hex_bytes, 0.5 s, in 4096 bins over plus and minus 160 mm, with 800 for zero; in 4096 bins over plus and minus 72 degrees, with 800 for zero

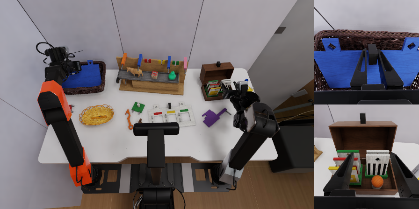R 391 732 552, -13 13 98, 99 2 13, 63. L -455 698 656, -10 63 77, 99 0 13, 18. Camera 855, 0 87 50, 100 0 0

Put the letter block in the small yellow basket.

8008008008008008005788138047EC7FF804802A20
